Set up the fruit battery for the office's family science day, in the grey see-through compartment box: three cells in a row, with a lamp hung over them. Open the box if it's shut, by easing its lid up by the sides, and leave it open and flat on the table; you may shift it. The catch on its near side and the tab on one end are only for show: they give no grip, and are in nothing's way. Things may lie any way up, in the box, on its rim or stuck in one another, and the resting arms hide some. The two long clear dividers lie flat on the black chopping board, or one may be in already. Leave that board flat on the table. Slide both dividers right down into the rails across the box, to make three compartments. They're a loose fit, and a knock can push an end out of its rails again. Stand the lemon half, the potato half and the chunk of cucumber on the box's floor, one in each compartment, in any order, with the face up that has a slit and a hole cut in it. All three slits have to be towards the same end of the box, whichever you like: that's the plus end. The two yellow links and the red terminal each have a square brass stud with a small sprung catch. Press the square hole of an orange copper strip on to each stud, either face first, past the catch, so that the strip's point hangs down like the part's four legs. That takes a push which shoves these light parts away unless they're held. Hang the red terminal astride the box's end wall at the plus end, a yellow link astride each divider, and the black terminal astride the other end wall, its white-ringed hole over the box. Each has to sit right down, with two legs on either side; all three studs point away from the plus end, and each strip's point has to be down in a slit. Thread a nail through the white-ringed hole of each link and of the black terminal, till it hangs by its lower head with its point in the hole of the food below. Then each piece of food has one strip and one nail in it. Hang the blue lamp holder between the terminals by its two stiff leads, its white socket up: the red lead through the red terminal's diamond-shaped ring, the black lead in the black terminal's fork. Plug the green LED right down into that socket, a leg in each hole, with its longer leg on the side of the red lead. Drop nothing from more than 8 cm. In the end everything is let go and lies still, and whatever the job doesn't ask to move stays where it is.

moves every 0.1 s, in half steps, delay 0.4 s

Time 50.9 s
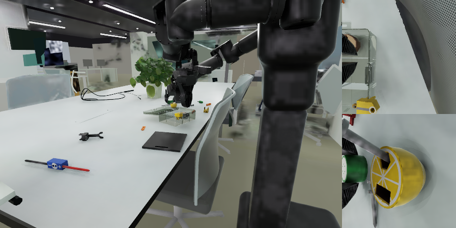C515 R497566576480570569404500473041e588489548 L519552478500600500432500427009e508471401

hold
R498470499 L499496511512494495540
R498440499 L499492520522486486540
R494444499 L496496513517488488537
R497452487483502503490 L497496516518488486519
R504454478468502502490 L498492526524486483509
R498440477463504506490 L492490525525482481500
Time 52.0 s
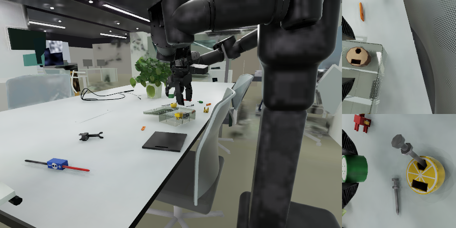C515 R499554573482580557403496475041e592483553 L518549484513597522444525421056e507474391

R506466461463502506490 L495492524527482482500
R510472458462504504490 L497492523528484480500
R511478456462504504490 L495492524528484480500
R511480454464504505490 L495492524526482479500
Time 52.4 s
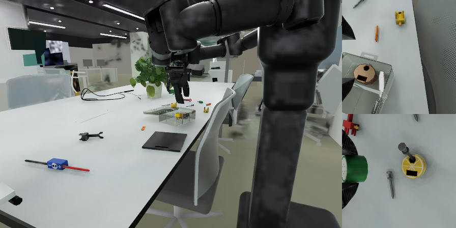C515 R501547565481592534403487480041e597478556 L517547490522587543460548422056e507479383

R511482454464504505490 L493492523525482481500
R510486452462502504490e521514502 L495492524525482481500e520544478
R511488454462504504490e521516502 L497492525526482479500e520546481
R513490455462504504490 L497492525529482478500
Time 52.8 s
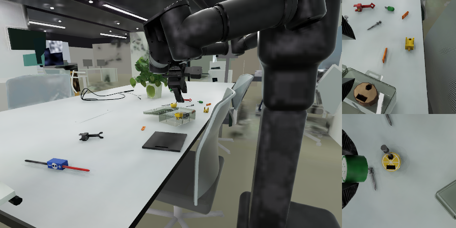C515 R503542556479597508403480487041e602477558 L516544495527573563477568431056e509485376

R513490455465504503490 L493494523528482480500
R513494455463504502490 L491496522525482481500
R514494453462504504490 L493496523525482481500
R515498456462506504490 L493494523526482479500
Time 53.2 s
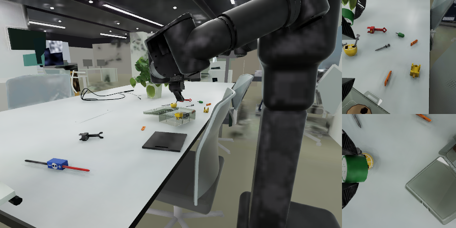C515 R506540546477596484403476495041e606479559 L515541500528557577494581442056e512492373

R514498453463504502490 L495494524526484479500
R514502453463504502490 L497500514515490487500
R513502455462504504490 L500506504
R513506460465504503490
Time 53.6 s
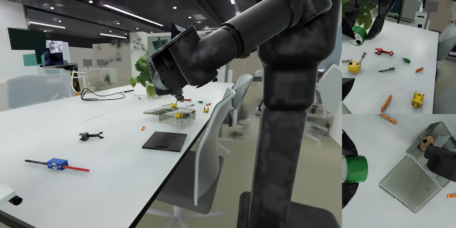C515 R509538535473586457404473506041e611481559 L513538506522534591514592463056e516499370

R511506465472504502490
R509506473478502500490
R506506479481502502490e507526490
R504506482486502502490e506524492
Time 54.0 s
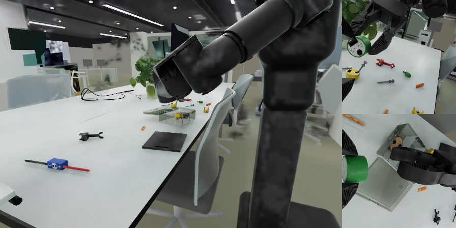C515 R512538525470571436405474516041e615485559 L513538508519524595523593472056e518503371

R503504484488502501490
R500502487490500502490
R500502487490500502490
R502502487490502502490
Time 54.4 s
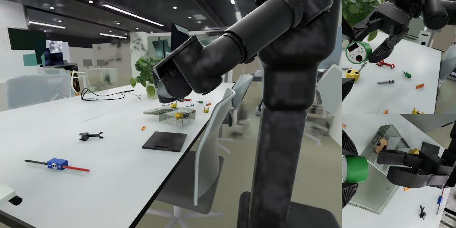C515 R514540519468560426405476521041e616489558 L513538508519523595523593472056e518503371

R501502489490502502490
R503502490491500500490
R498500495
hold
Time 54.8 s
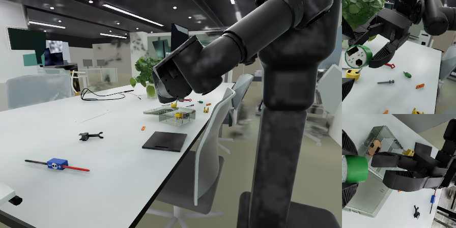C515 R514541517467554423406477523041e617491557 L513538508519523595523593472056e518503371

R498496499
R498496499
R498496499
R498496499
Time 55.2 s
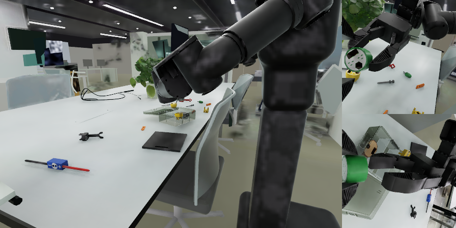C515 R515541515467551420406478525041e617492556 L513538508519523595523593472056e518503371

R498496499
R498496499
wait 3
L500500500502504514500
L501500503506508529500
L501498503506508532500
L504498502506508532500
L504498502506508532500
L502498501506508532500
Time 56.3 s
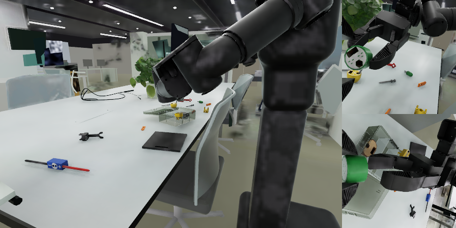C515 R515541515467550420406478525041e617492556 L513538508519524595516595473056e518503371

L500500500506508534500
L502500501506508534500
L502498501508508533500
L502498501506508532500
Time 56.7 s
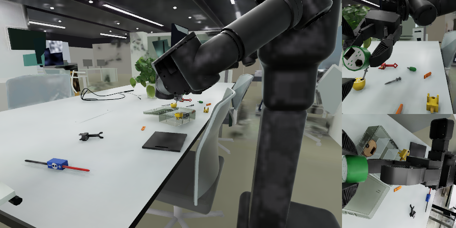C515 R515541515467550420406478525041e617492556 L513538509519523595491597478056e517501372

L500500500506508532500
L502498501506510532500
L502502501506508532500
L501498503506508532500
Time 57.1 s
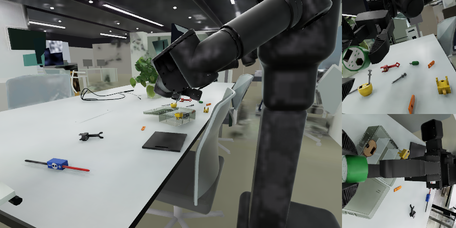C515 R515541515467550420406478525041e617492556 L513538510518523596465592484056e516500372

L504502504506508532500
L503500508506508532500
L505502512503504517500
L506500514
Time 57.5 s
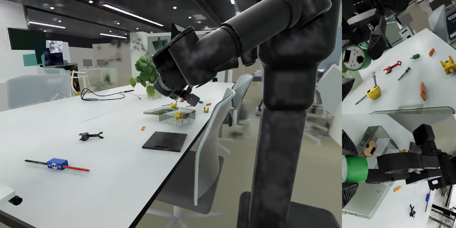C515 R515541515467550420406478525041e617492556 L513538510518523596443582492056e515498372

L505504513
L503506513
L503506513
L502504510
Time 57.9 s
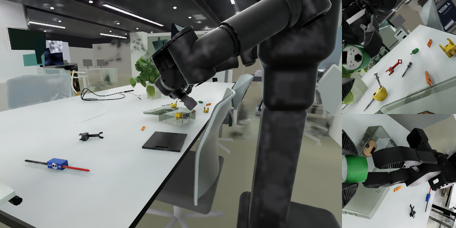C515 R515541515467550420406478525041e617492556 L514538512518522596430571497056e515498373

L500504504500500500472
L500504500500500500472
L501504498498500499479
L501502498498500499489
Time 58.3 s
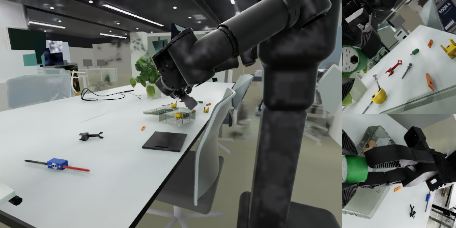C515 R515541515467550420406478525041e617492556 L514538515518522596430571497056e515499376

L501502498498500499489
L501504498498500499489
hold
hold
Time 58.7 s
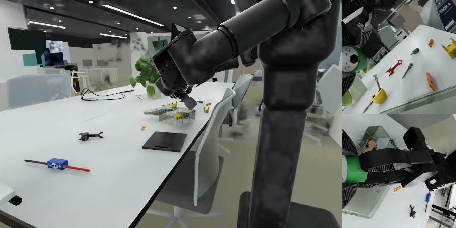C515 R515541515467550420406478525041e617492556 L514538515518522596430571497040e515499376

hold
hold
hold
R500500500500500500516
R500500500500500500516
R500500500500500500513
R500500500500500500506 L499496502
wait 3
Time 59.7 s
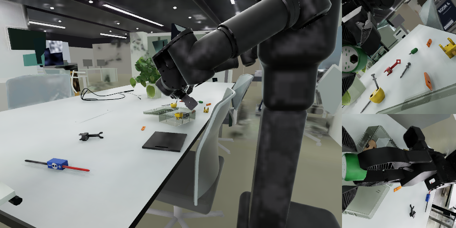C515 R515541515467550420406478525052e617492556 L514539515519523596430572496040e515499376

hold
R510486525
R519470547
R514482571 L496502494496494496490
R506500574 L495504487489486490490
R501510574 L497504483487482489490
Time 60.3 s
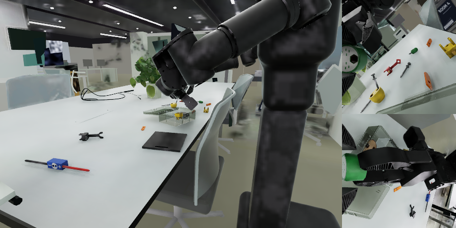C515 R515540515468550420406478524055e617492556 L514539515518523596430572496040e515499376

R499508573 L501502485487484489490
R500508576 L503504486488484488490
R500508576 L498504486487484489490
R498504546 L500506482483480485490
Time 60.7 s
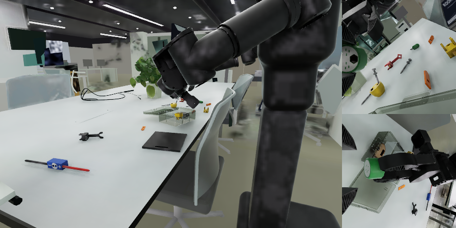C515 R518538528468550420405478524055e617491557 L513540513512528595434574487040e515499374

R497502516 L497504479482476482490
L500504478482476482490
L500506478481474484490
L500504478481474484490
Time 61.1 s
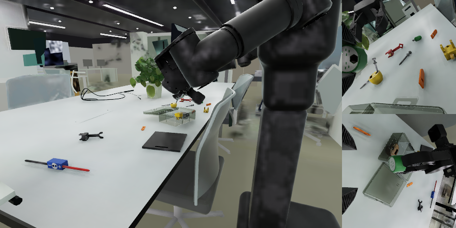C515 R519539542468550420406478524055e610493555 L512541510503537593443577471040e516499370

L502506479480476481490
L499506479480476481490
L498504481481474484490
L503504481481476484490
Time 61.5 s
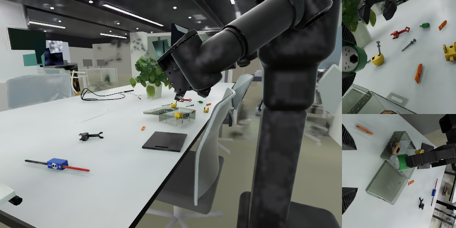C515 R518539543467550420406478525055e609493554 L511543505490551585461577450040e518501368

L503504481482476482490
L501504480482474482490
L503504481482474482490
L502504483482476482490
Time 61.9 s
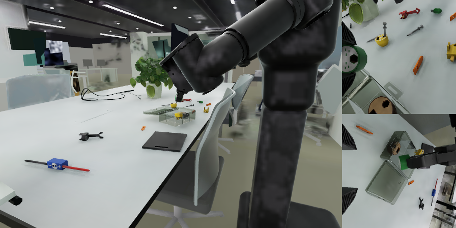C515 R518540543467550420406478525055e609493554 L510545500482566573482571432040e518502369

L500506482482476482490
L498506481481474484490
L498504481481474484490
L495504482481476484490
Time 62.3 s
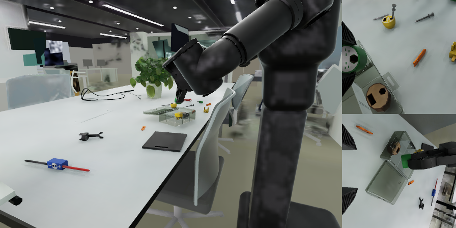C515 R518540543467550420406478525055e609493554 L509547495478578559505561421040e519504373

L494506481481474484490
L495506479481474484490e501500538
L496506480481474484490
L494506481479474483490
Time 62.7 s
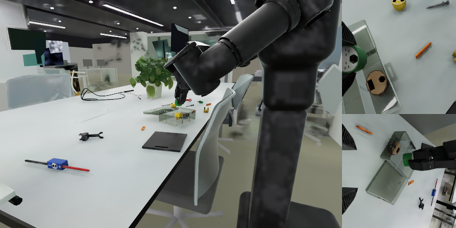C515 R518540543467550420406478525055e609493554 L509549490479588542528547416040e519505380

L494504481479474483490
L493504483482476487490e481464533
Re502490505 L495506487486480488490e478458527
Re502490505 L493502488486484493490
